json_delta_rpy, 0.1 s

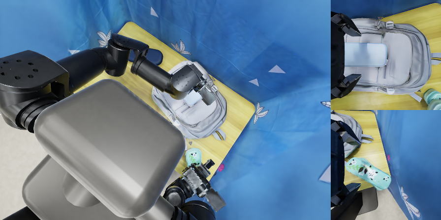R 100 -298 153, 17 -28 -95, -97 15 -21, 107. L 380 -3 119, 2 0 -100, -99 16 -2, 106. Camera 138 -40 893, 10 8 -99, 64 -77 0

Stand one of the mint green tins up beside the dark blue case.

{"right": {"position": {"x": -7.9, "y": -4.0, "z": -2.4}, "rotation": {"roll": 1.7, "pitch": 1.1, "yaw": -4.0}}}
